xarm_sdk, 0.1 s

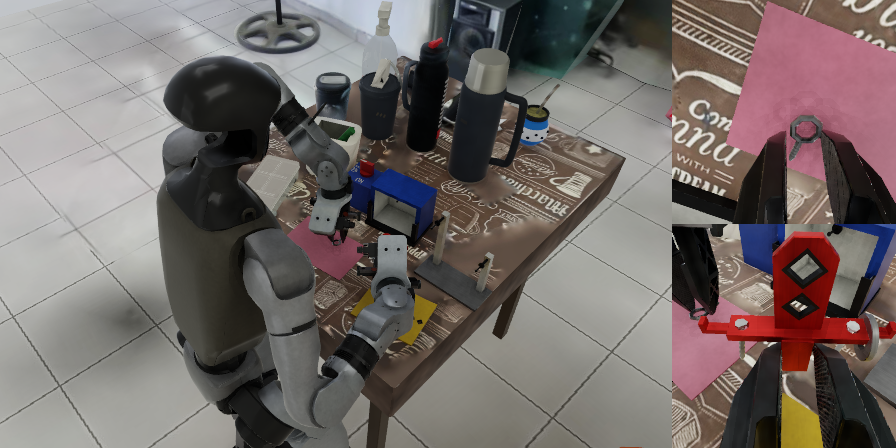R 252 -81 83, 58 76 -31, 79 -61 -1, 14. L 234 37 43, -3 -14 -99, -59 80 -10, 17. Camera -240 -574 864, 43 56 -71, 79 -61 0
right.set_servo_cartesian([252.5, -81.3, 82.7, -179.0, -71.9, 51.6])
right.set_gripper_position(143)
left.set_servo_cartesian([233.6, 37.3, 43.2, -174.5, -6.2, -144.1])
left.set_gripper_position(173)

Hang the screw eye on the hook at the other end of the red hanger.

right.set_servo_cartesian([251.2, -65.6, 82.6, -178.4, -72.3, 51.4])
right.set_gripper_position(0)
left.set_servo_cartesian([232.0, 36.1, 42.9, -173.4, -8.0, -142.8])
left.set_gripper_position(132)
